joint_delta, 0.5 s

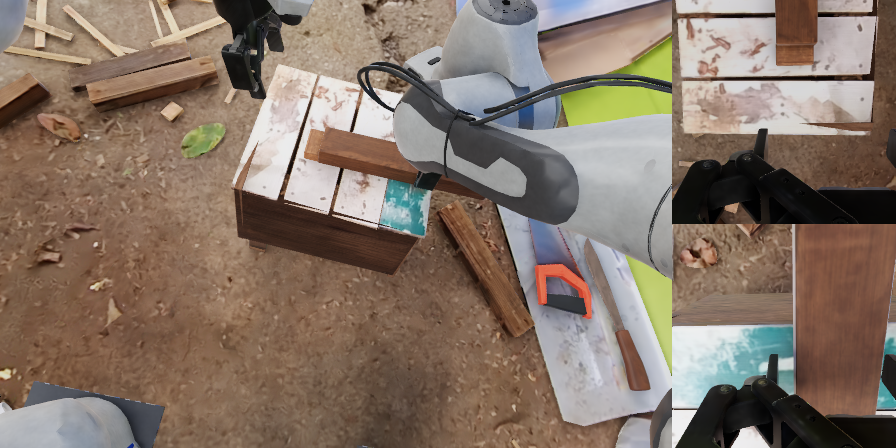R joints -14 16 27 -121 -18 130 -64, 543 -165 45, -6 -12 -99, -100 5 5, 76. L joints 34 6 -43 -115 -14 118 -91, 545 118 182, -7 -29 -96, -100 6 6, 85. Camera 148 45 732, 34 -11 -93, 19 -97 18

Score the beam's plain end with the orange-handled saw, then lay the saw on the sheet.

R488438502512547439452499 L500500500500499500500501
